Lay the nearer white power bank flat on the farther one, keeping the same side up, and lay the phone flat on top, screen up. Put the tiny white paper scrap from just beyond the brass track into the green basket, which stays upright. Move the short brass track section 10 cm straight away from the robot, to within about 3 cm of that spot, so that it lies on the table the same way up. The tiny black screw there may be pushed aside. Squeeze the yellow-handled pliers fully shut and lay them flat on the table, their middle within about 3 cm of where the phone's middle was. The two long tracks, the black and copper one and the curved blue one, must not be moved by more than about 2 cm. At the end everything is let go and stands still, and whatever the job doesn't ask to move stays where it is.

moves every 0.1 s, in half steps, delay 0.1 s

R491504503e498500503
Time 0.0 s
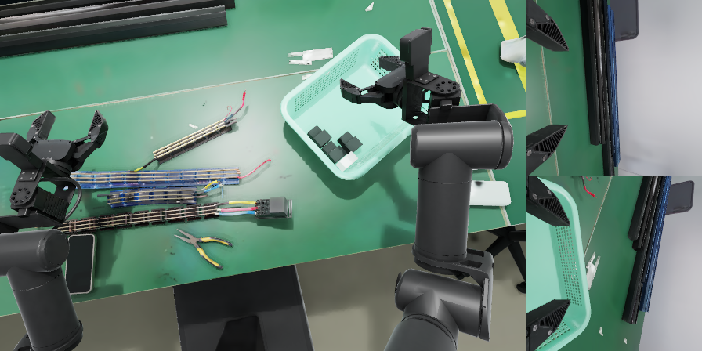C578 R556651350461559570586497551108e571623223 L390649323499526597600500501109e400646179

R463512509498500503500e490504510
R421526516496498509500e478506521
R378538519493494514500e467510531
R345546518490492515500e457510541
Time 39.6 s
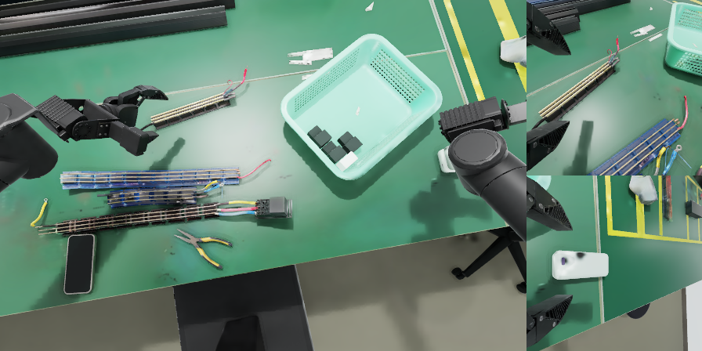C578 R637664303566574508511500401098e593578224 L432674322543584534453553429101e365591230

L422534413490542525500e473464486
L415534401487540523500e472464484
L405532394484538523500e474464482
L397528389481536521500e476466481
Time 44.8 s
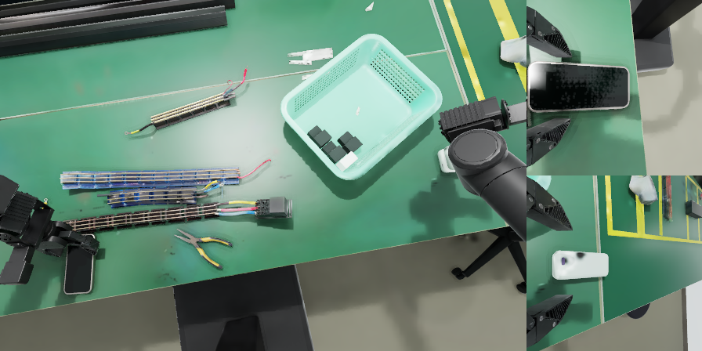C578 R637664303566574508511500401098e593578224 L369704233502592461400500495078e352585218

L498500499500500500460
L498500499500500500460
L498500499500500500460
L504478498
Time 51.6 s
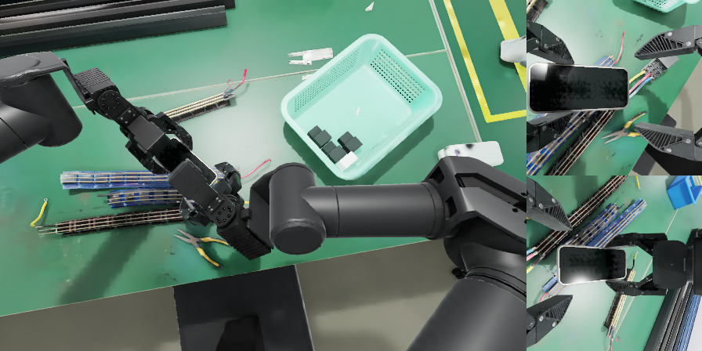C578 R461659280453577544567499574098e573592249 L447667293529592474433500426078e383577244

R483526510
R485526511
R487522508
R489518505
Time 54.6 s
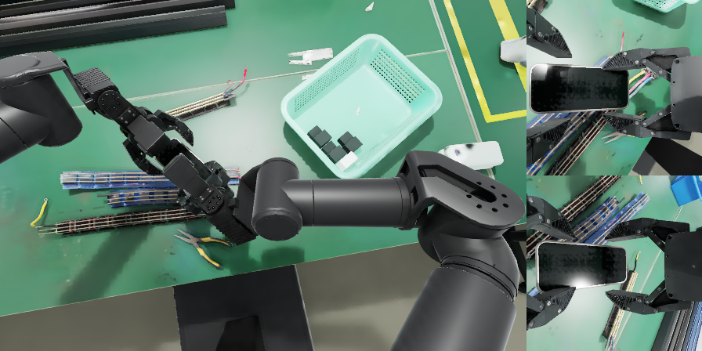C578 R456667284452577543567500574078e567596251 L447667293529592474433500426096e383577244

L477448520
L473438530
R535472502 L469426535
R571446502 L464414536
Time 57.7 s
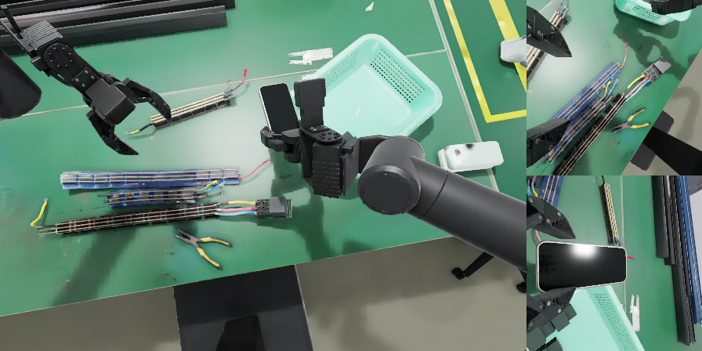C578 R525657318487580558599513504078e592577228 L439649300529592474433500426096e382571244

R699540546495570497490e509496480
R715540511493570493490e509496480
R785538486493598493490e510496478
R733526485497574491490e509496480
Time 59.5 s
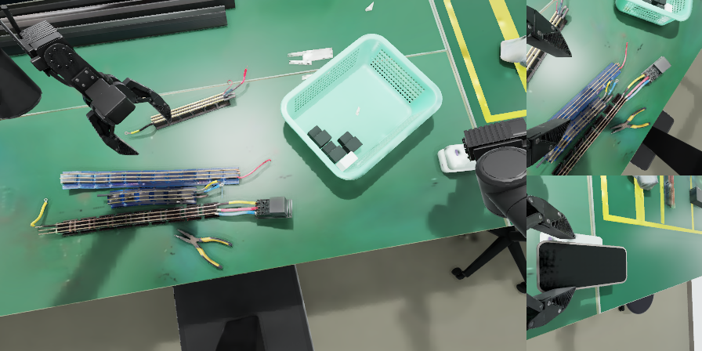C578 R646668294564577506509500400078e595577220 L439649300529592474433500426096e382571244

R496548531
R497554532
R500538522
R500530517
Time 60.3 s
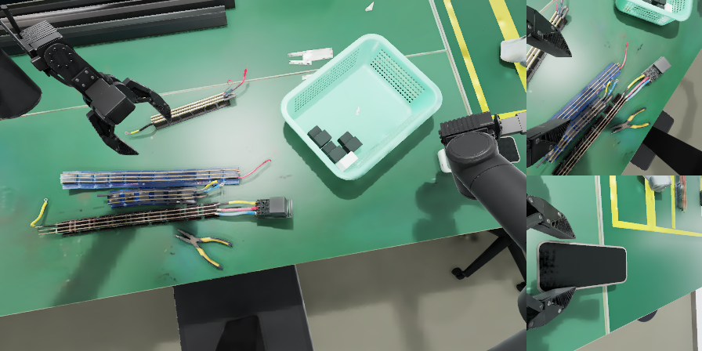C578 R645682303564577506509500400078e589585231 L439649300529592474433500426096e382571244

R501514503
R503516499
R503518499
R503516499
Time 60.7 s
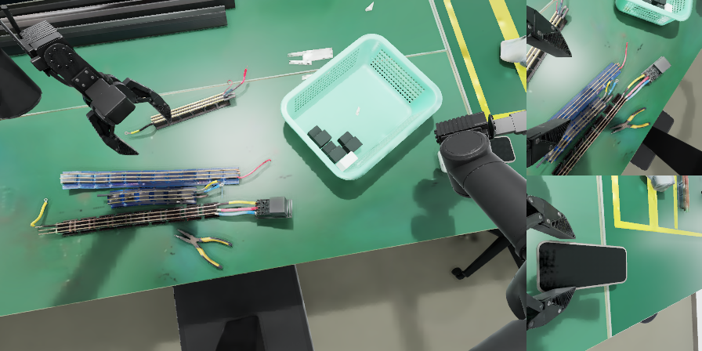C578 R645685304564577506509500400078e587587233 L439649300529592474433500426096e382571244

R503516499
R501516498
R501510498
R501504498
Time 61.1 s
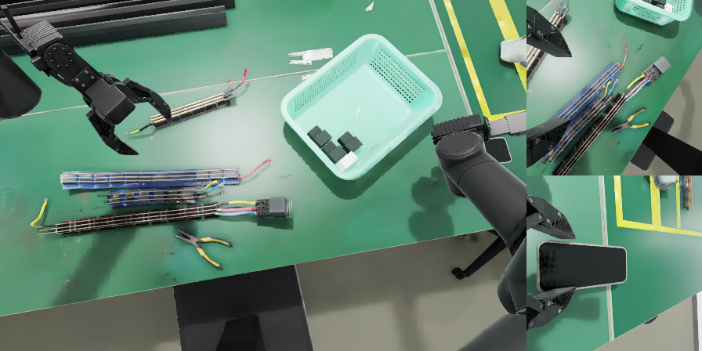C578 R645687304564577506509500400078e586588234 L439649300529592474433500426096e382571244

hold
hold
R501500498500500500524
R501500498500500500524
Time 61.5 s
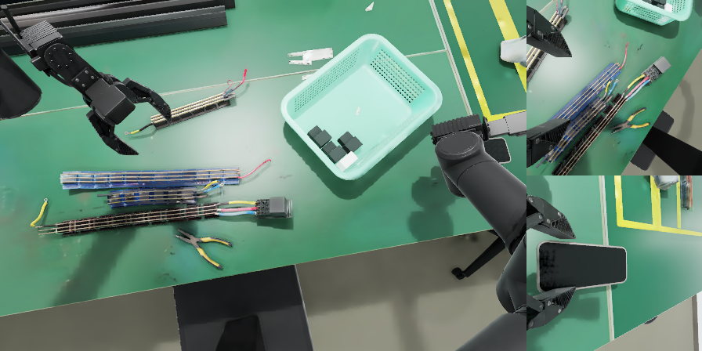C578 R645687304564577506509500400084e586588234 L439649300529592474433500426096e382571244

R501500498500500500521
R501500498500500500510
R485480497
R467462495
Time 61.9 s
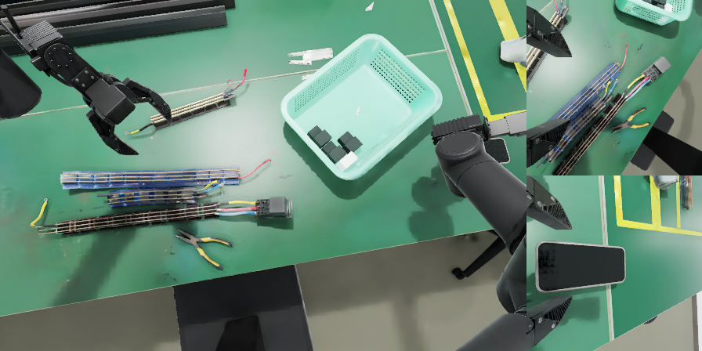C578 R644684303564577506509500400101e588586232 L439649300529592474433500426096e382571244

R443434498
R428416499
R435424504
R446440504
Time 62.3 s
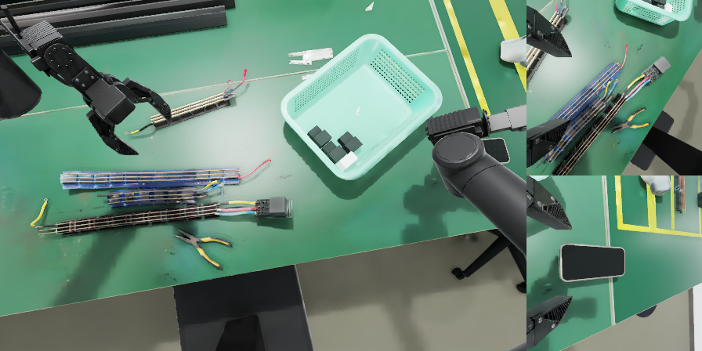C578 R633672302564577505509500400101e591581228 L439649300529592474433500426096e382571244

R472468502
R489488505
hold
hold
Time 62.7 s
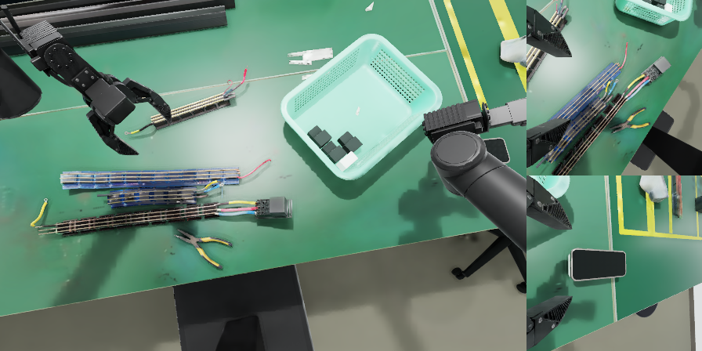C578 R629668302564577506509500400101e592579226 L439649300529592474433500426096e381571244

L504502498e498498499
L514510490498496499500e495498497
L530522477498494496500e489500495
L539532464499492494500e482500490
L545540451497490493500e478500490
L548548436496488492500e477500487
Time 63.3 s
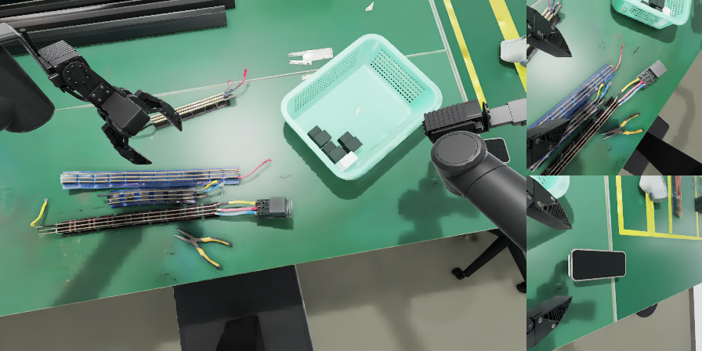C578 R629668302564577506509500400101e593579226 L447655294535590475438502422096e379571243

L547554423496488495500e476500486
L542558410497488498500e474502485
L537556399497486498500e472502484
L527554390496486499500e471502483
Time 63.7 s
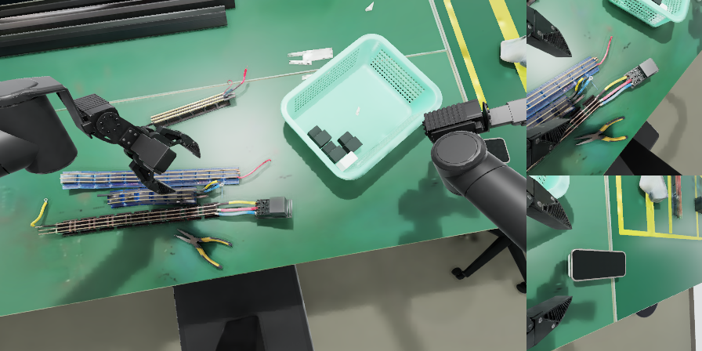C578 R629668302564577506509500400101e593579226 L456667278540589477447503415096e374572240

L518550384496488502500e474502482
L511544381498490503500e475502483
L501536385499492504500e475500483
L494528392499494504500e478500483
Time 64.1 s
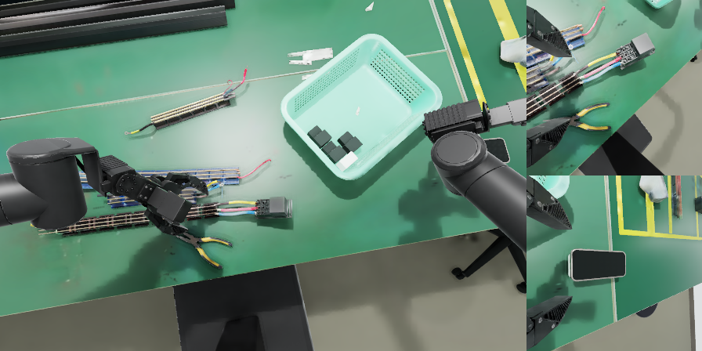C578 R629668302564577506509500400101e593579226 L459677255540589480455501411096e369572236

L490518404499496504500e481500485
L489512420501498506500e485500487
L492506441e490500490
L496502463e492500494
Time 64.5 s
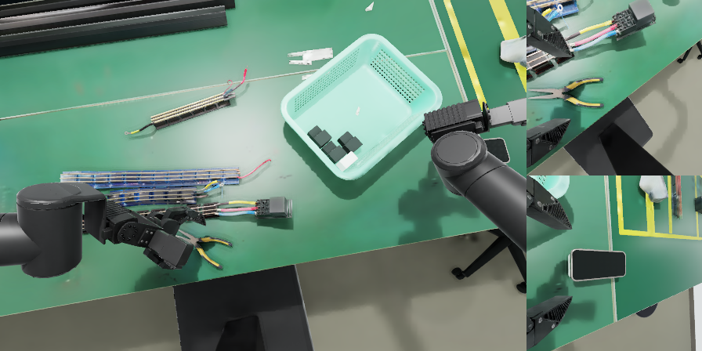C578 R629668302564577506509500400101e593579226 L457680238538591481456500410096e366573234

L496500485e495498497
hold
hold
hold
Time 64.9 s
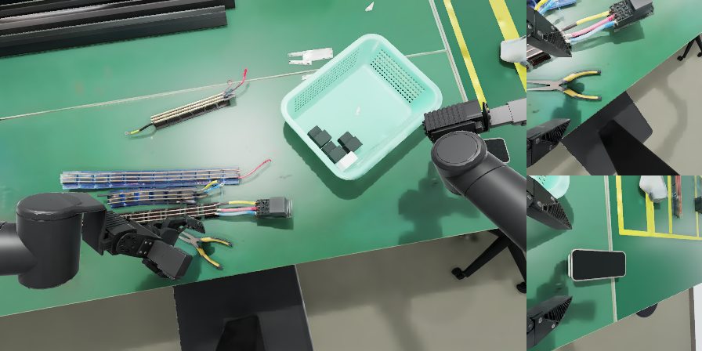C578 R629668302564577506509500400101e593579226 L457681237538591482457500410096e366574234

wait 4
L507516500500498500500
L514534497
L522554493500496500500
L524560492
L517542490
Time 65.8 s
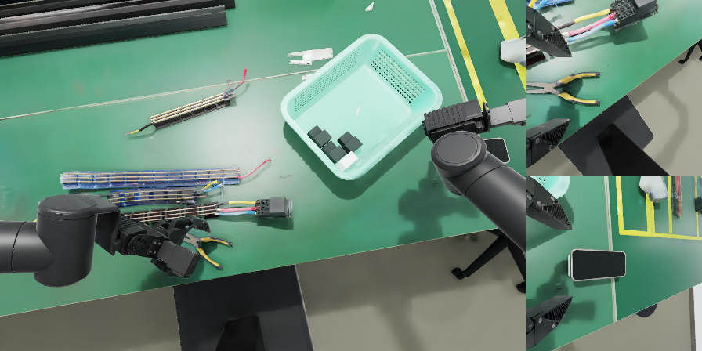C578 R629668302564577506509500400101e593579226 L460689237539591483459501409096e369578236

L513536492
L513536495
L516536491
L513530492
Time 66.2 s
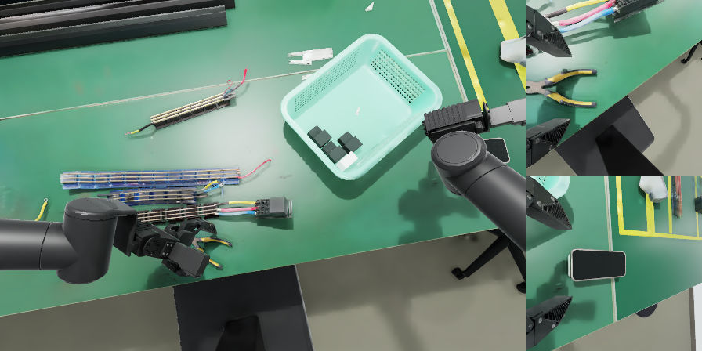C578 R629668302564577506509500400101e593579226 L463695236539591483459500409096e372584238

L508520496
L508516496
L508514498
L508516496
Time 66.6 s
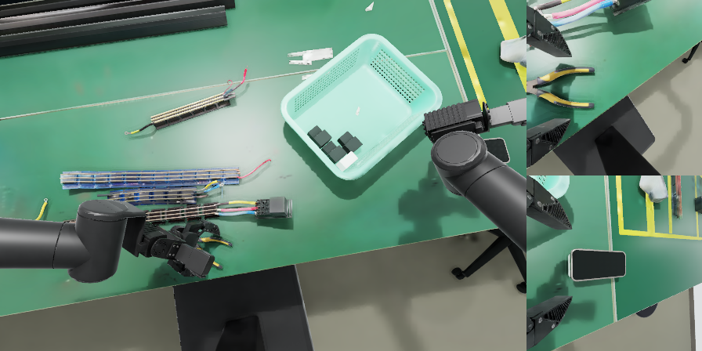C578 R629668302564577506509500400101e593579226 L464699235538591483459500409096e374587238

L507516497
L508516496
L508514496
L505508496
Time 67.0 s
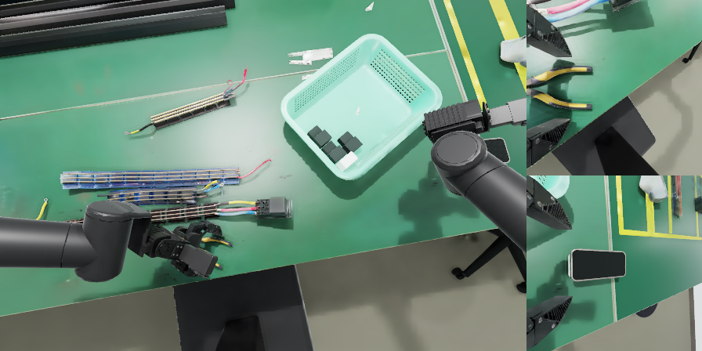C578 R629668302564577506509500400101e593579226 L465701235538591483459500409096e376589239

L503504499
hold
hold
hold
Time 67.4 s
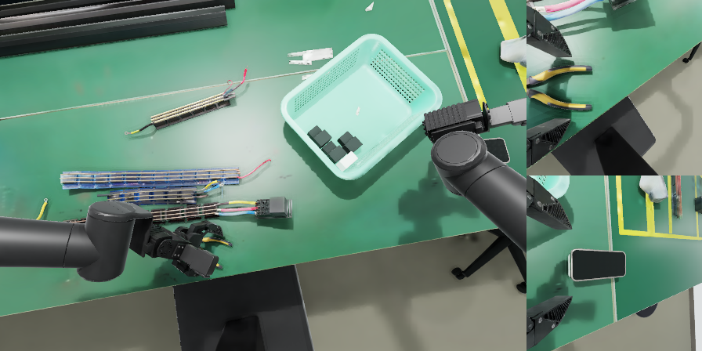C578 R629668302564577506509500400101e593579226 L466702235539591483459500409096e376589239

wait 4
L501500498500498500460
L500500500500498500460
L500500500500500500460
L500498500500500500460
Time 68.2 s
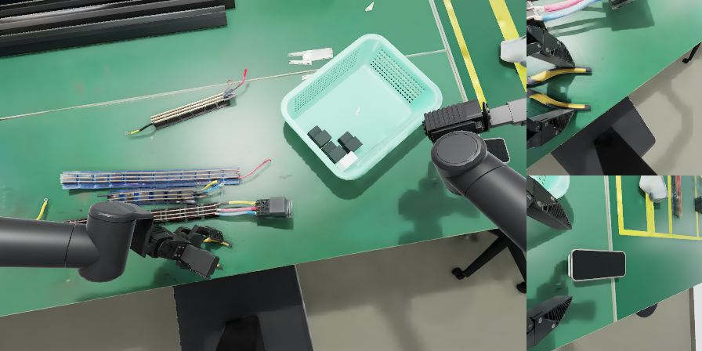C578 R629668302564577506509500400101e593579226 L466702234539591483459500409056e376589239

L498500499499500502460
L498500499500500500460
L500500500500500500460
L500500500500500500460
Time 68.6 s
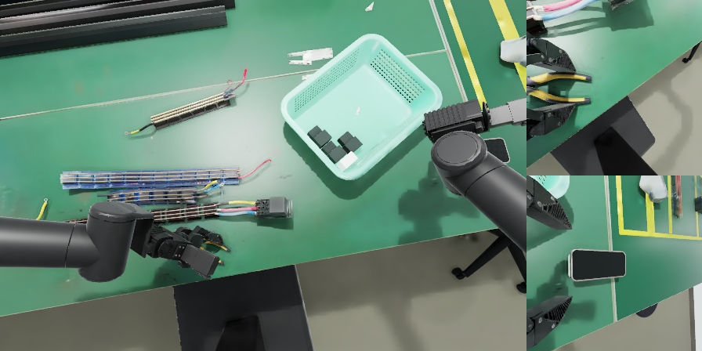C578 R629668302564577506509500400101e593579226 L466702234539591483459500409053e376589239

L495476497
L488452492
L489438495
L489436498
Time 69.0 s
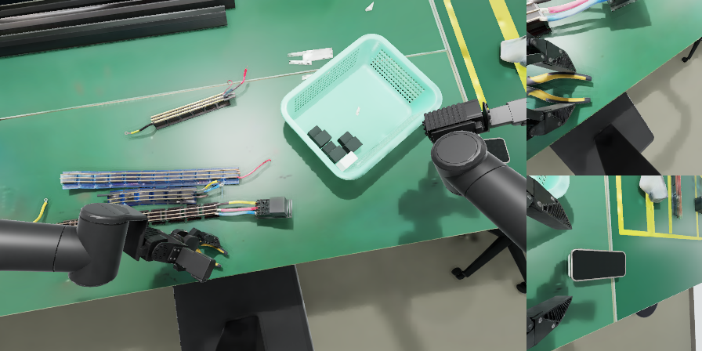C578 R629668302564577506509500400101e593579226 L463693232538591482459499409053e373585238

L494460501
L499484504
hold
hold
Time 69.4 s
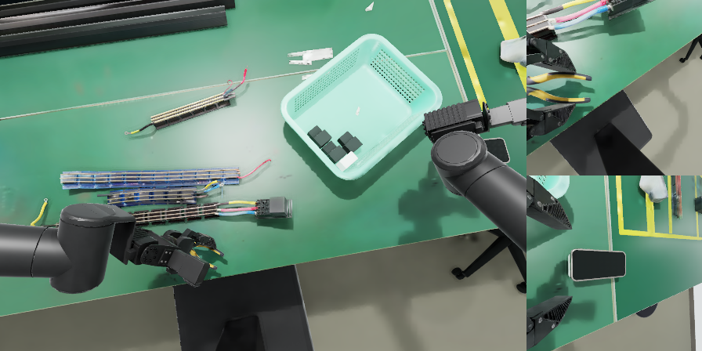C578 R629668302564577506509500400101e593579226 L463690233539591483459500409053e370581237

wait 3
L485500497
L472500495
L448500491499498502490
L435500489
L426502488500496500490
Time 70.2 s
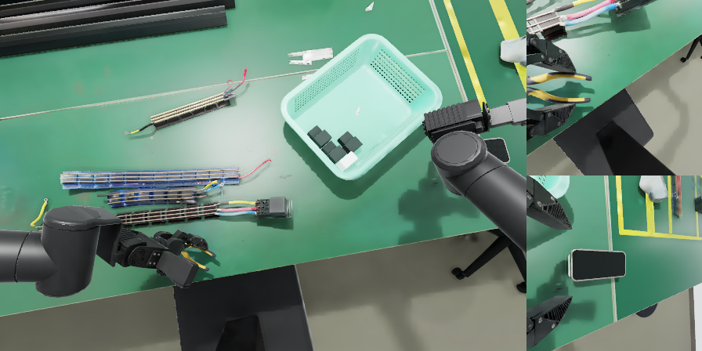C578 R629668302564577506509500400101e593579226 L452690231539591483460500408053e363578231

L427502487
L425500485
L426500488500496500490
L426502488
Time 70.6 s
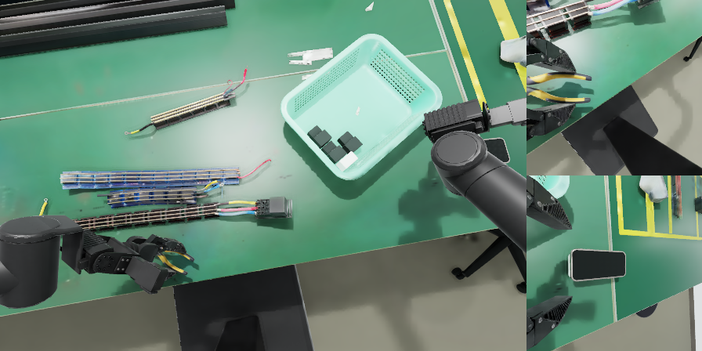C578 R629668302564577506509500400101e593579226 L439690229539591484461500408053e354574221

L427502487
L427500487
L425500490499496502490
L425502493
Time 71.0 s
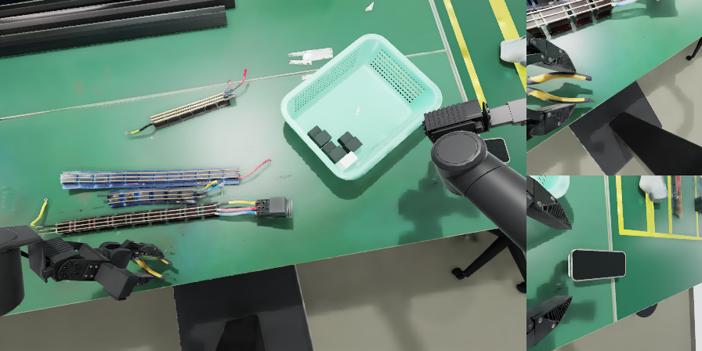C578 R629668302564577506509500400101e593579226 L425689226539590484462500407053e346571208

L425502493502496501490
L424502491
L424502491500494500490
L425502493
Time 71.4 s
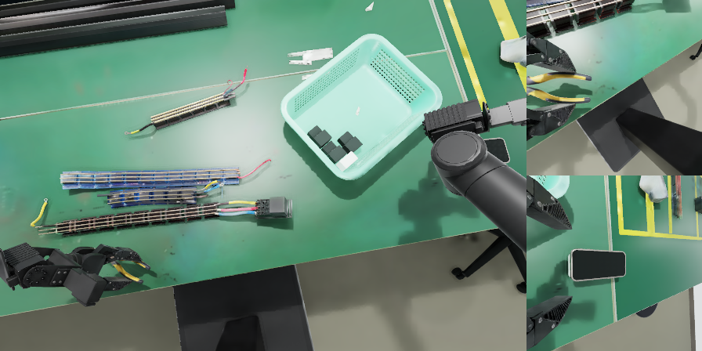C578 R629668302564577506509500400101e593579226 L411689224540590484464500407053e340571192

L425502493
L425504493502496501490e492542395
L424504494e498552392
L429514498500494500490
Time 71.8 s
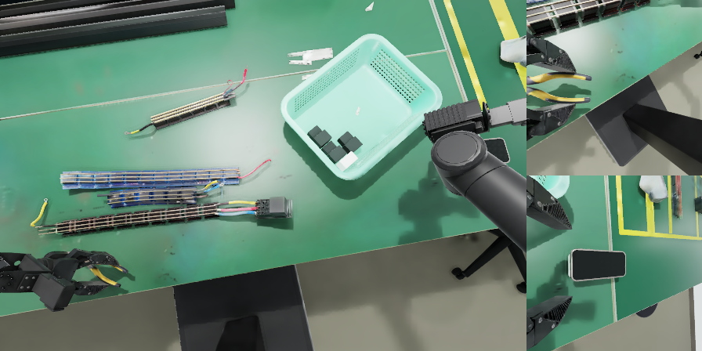C578 R629668302564577506509500400101e593579226 L396690221540591485465500406053e338575177

L436520498
L455518496e502508487
L471524497
L476530496
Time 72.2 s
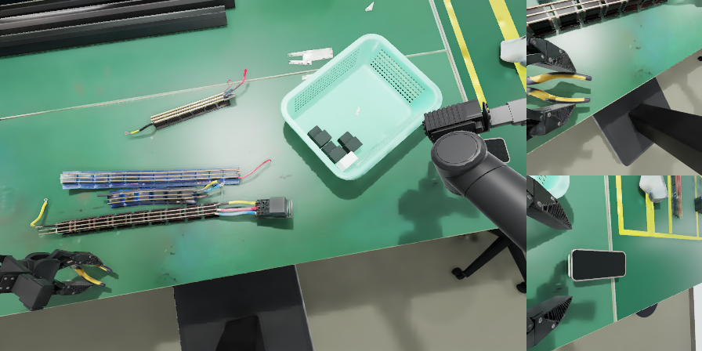C578 R629668302564577506509500400101e593579226 L387693222540591486467501406053e338578172

L477530494
L483526493
L487520494
L489518495
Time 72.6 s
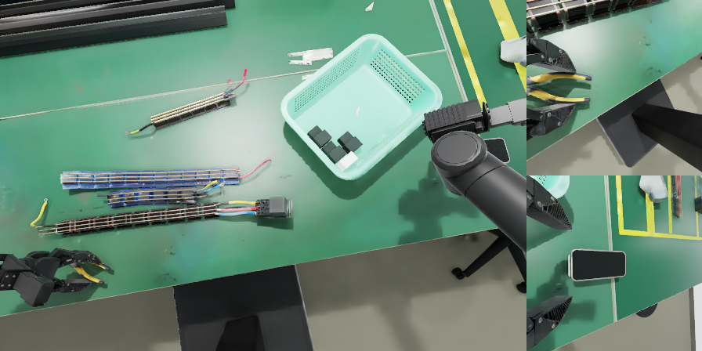C578 R629668302564577506509500400101e593579226 L383698222540591486466500406053e338577177

L491516496
L492516494
L492516494
L491516496
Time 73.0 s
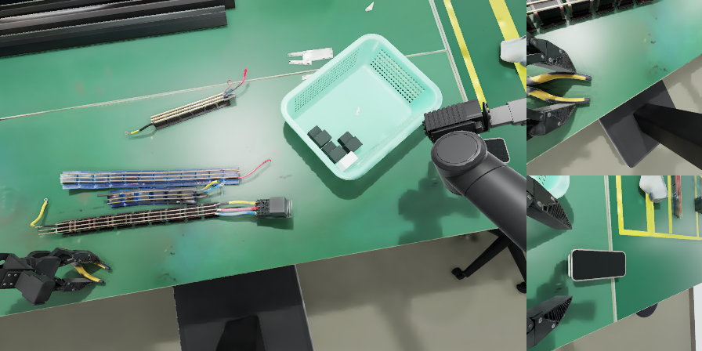C578 R629668302564577506509500400101e593579226 L382701222540591486466500406053e338577180

L493510495
L496506495
L501502496
L501502496
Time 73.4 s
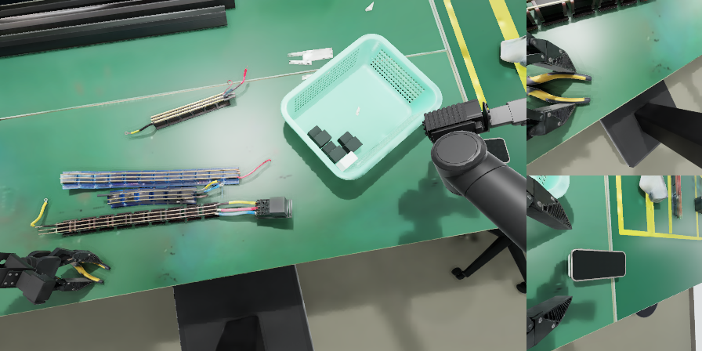C578 R629668302564577506509500400101e593579226 L381701222540591486466500406053e338577182

L499502497
L499502497
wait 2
L500500500500498500528
L500500500500498500528
L500500500502500501525
L500500500500500500511
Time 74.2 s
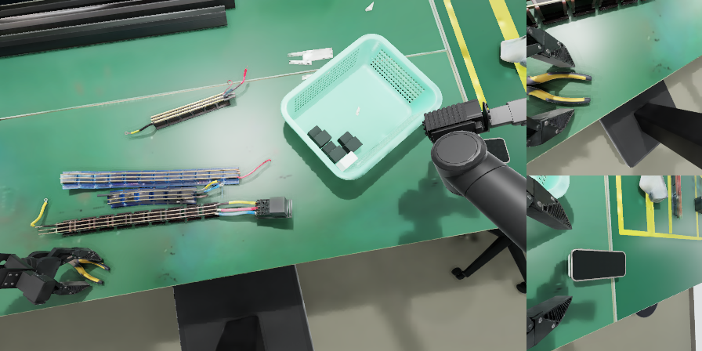C578 R629668302564577506509500400101e593579226 L381702221539591486467500406077e338577180

L491478503
L480458508
L469426517
L460402523
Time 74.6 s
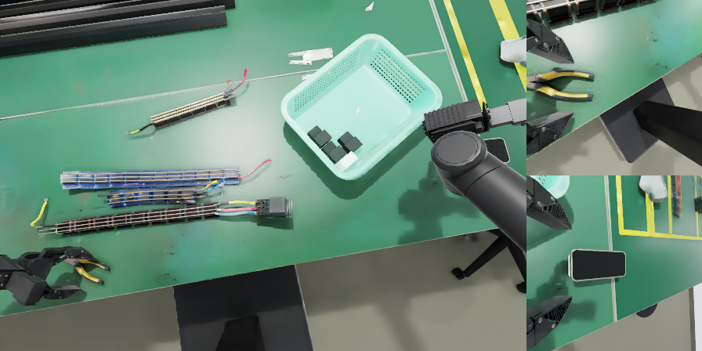C578 R629668302564577506509500400101e593579226 L377694220539590483466497406080e339578173

L465412530507498500500
L474432528507498500500
L487464515
L496488509
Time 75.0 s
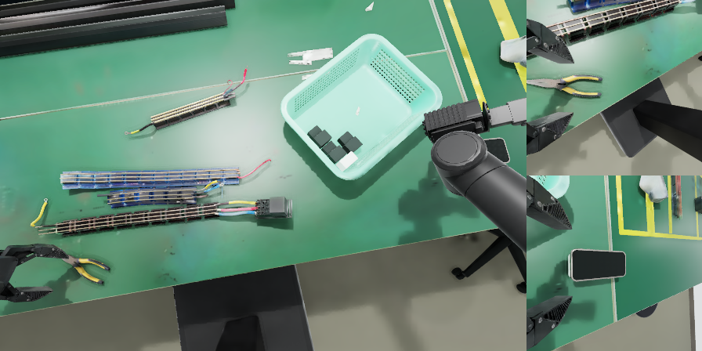C578 R629668302564577506509500400101e593579226 L371680224540591486467499405080e340582161

hold
hold
hold
hold
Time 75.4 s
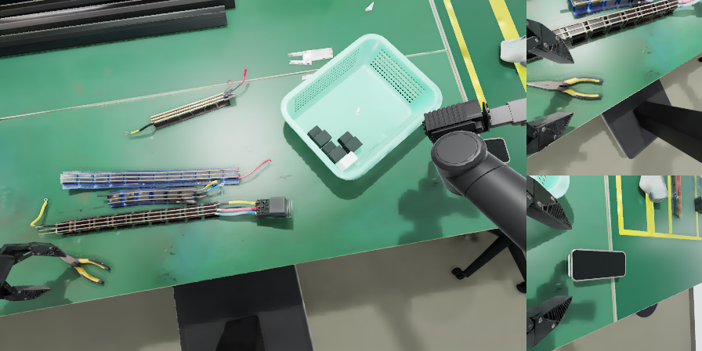C578 R629668302564577506509500400101e593579226 L371680225540591486467500405080e340582161

hold
hold
hold
hold
